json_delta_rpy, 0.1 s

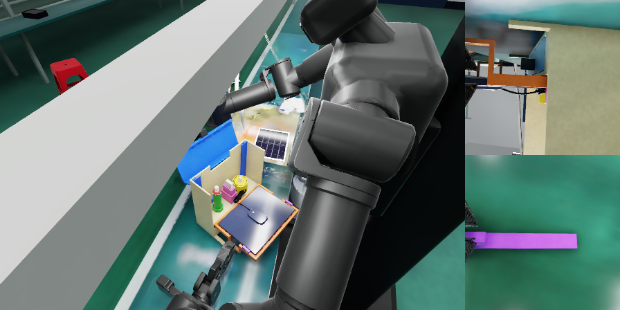R 577 -194 16, 32 -14 -94, -89 -39 -25, 12. L 203 208 57, -5 -100 -3, 3 -3 100, 13. Camera 47 545 788, 29 -67 -69, -92 -40 0

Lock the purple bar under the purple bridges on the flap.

{"right": {"position": {"x": -5.2, "y": 1.3, "z": 11.1}, "rotation": {"roll": -0.1, "pitch": 0.2, "yaw": 0.0}, "grip": 0.00}, "left": {"grip": 0.13}}
